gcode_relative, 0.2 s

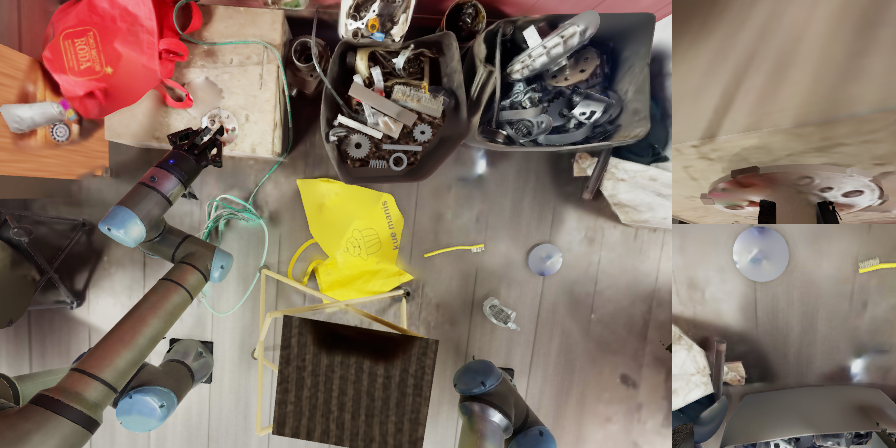R 376 -538 431, 50 -2 -87, 2 100 -1, 88. L 695 347 156, 76 -28 -58, 35 94 0, 22. Camera 560 18 864, -10 3 -99, 8 -100 -3

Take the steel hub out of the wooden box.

T2 G91 G1 X-1.8 Y-3.0 Z10.6 A0.0 B0.0 C0.0 S0.1
